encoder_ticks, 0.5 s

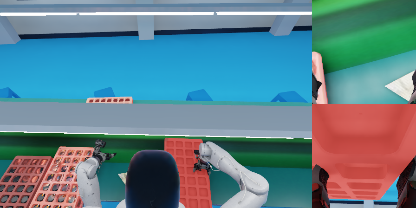R joints 11 -32 -25 -90 17 31 74, 366 -327 147, -22 4 -98, -3 -100 -3, 96. L joints 82 -83 -117 -117 62 -34 -70, 461 355 247, 79 -19 -58, -25 -97 -2, 121. Camera -54 -32 1315, 68 3 -73, 4 -100 -1
2171,1680,1759,1027,2237,2405,2893,96,2981,1099,718,720,2749,1667,1253,121

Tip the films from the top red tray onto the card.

2138,1703,1743,1065,2255,2390,2893,55,2981,1099,718,720,2749,1667,1253,121
